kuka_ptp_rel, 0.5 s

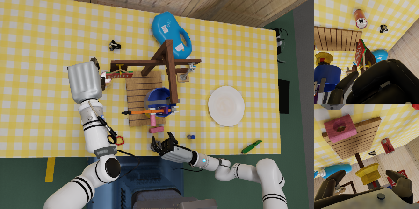R joints 41 -107 -5 -68 -118 80 -66, 307 11 142, 78 37 -51, -17 90 39, 74, tips -6 54 135, -6 145 142, -14 89 85, -32 88 81, -51 93 79. L joints -67 -46 -22 -119 -14 67 37, 512 257 317, 36 -46 -81, 91 35 21, 30, tips 13 70 134, 16 122 140, 20 86 84, 37 87 77, 56 94 73. Camera 347 258 1032, 10 -25 -96, -1 -97 25

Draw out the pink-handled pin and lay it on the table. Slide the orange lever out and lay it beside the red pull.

R: PTP_REL {A1 1.46, A2 -2.34, A3 3.90, A4 2.16, A5 0.13, A6 8.21, A7 10.10}
R: GRIP(81.2)
L: PTP_REL {A1 -21.64, A2 -1.43, A3 0.08, A4 -5.73, A5 -22.93, A6 14.62, A7 18.79}
L: GRIP(29.9)
